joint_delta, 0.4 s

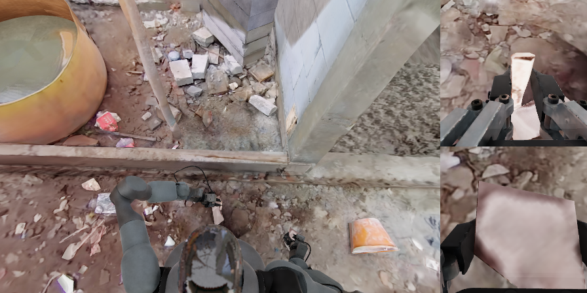R joints -98 27 -2 98 75 22 32, 203 -466 106, 58 -25 -77, -38 -93 1, 75. L joints -12 -63 107 -75 -59 -21 19, 364 -27 158, -7 -76 -65, -100 9 0, 18. Camera 70 -11 1577, 43 0 -90, 3 -100 1

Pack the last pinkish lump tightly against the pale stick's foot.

R539498470515402437459460 L500500500500500500500482
